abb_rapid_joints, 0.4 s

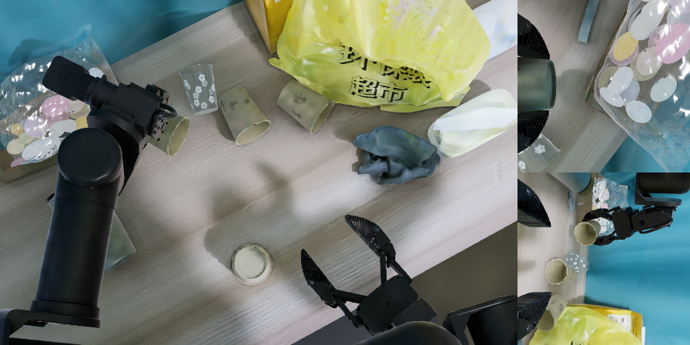R joints 14 -52 77 -112 -8 -26 -68, 190 -113 193, 94 17 -29, 18 -98 0, 76. L joints -38 9 -45 -62 109 19 73, 500 46 85, 17 -3 -99, 57 -81 12, 59. Camera 187 1 1099, 15 -8 -99, -47 -88 0
T_ROB_R: MoveAbsJ [13.6,-51.7,77.3,-112.4,-8.2,-26.4,-68.4], vmax, fine, tool0;
T_ROB_R: g_MoveTo 75.6;
T_ROB_L: MoveAbsJ [-38.4,8.6,-45.1,-62.0,108.9,19.2,73.2], vmax, fine, tool0;
T_ROB_L: g_MoveTo 59.4;

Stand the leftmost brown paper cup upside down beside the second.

T_ROB_R: g_MoveTo 76.6;
T_ROB_L: MoveAbsJ [-26.6,18.5,-51.4,-87.6,99.5,10.4,75.1], vmax, fine, tool0;
T_ROB_L: g_MoveTo 53.9;
